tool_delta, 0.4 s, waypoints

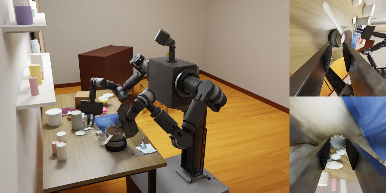R -390 834 1725, -8 96 -27, 95 0 -30, 29. L -125 654 1280, -33 72 62, -34 -70 63, 19. Base. Head -32 60. Camera 861, 0 34 94, 100 0 0

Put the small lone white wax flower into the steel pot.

R411596456495485488487 L500500500500500500501 B500500500 E501499
